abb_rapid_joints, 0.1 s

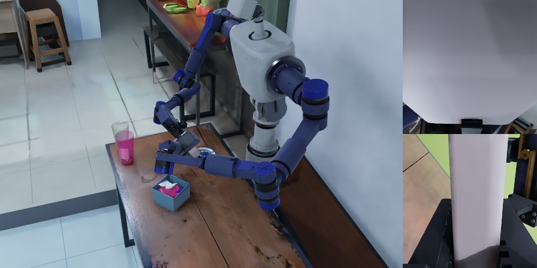R joints -60 76 47 -93 105 48 -134, 386 72 280, 0 100 -2, 58 2 82, 11. L joints -2 54 3 -82 43 -74 42, 392 166 292, -45 -65 -62, 81 0 -59, 82. Camera 804 1474 1305, -28 -78 -56, -94 34 0
T_ROB_R: MoveAbsJ [-60.1,76.2,47.1,-92.9,104.7,48.2,-134.5], vmax, fine, tool0;
T_ROB_R: g_MoveTo 10.7;
T_ROB_L: MoveAbsJ [-2.3,53.9,3.4,-81.9,43.1,-74.5,42.4], vmax, fine, tool0;
T_ROB_L: g_MoveTo 82.0;

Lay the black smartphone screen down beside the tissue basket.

T_ROB_R: MoveAbsJ [-60.1,76.2,47.4,-93.0,104.8,47.9,-134.3], vmax, fine, tool0;
T_ROB_R: g_MoveTo 0.0;
T_ROB_L: MoveAbsJ [-2.7,54.6,3.7,-81.6,43.2,-74.7,42.2], vmax, fine, tool0;
